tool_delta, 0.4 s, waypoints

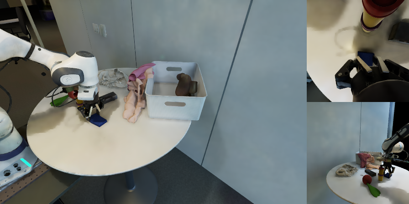R -318 598 641, -11 99 -1, 64 8 76, 51. Camera 612, 0 62 79, 100 0 0

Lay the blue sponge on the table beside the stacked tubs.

R497502496500499500461
